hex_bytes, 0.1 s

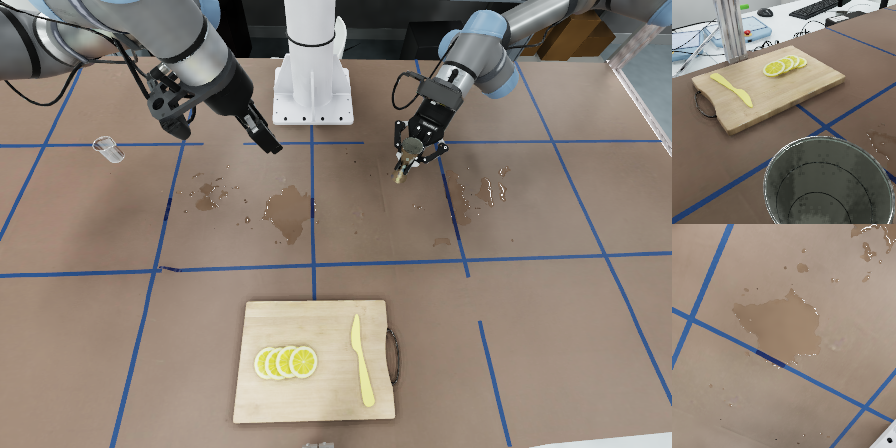R -109 420 374, 30 94 17, -51 0 86, 72. L 181 529 391, -43 65 -63, -82 0 57, 21. Camera 704, 4 91 42, 100 -5 0

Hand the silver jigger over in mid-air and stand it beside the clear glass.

7A67D58168008008002C88AC8EC8C474E80188EFFD
